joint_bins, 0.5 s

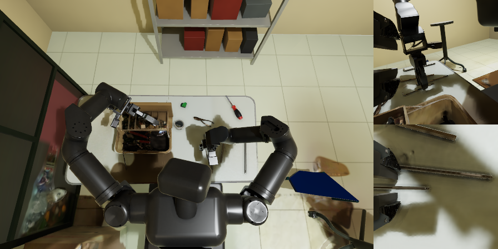R joints 84 -142 -48 -115 28 -10 51, 310 -131 15, 1 0 -100, -13 99 0, 22. L joints 67 138 44 -74 -78 -56 78, 390 163 265, -39 -85 -37, 26 28 -92, 30. Camera 70 6 1223, 32 -1 -95, 1 -100 1

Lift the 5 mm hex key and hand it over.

128 128 128 129 128 128 128 0 130 127 132 128 126 126 128 96
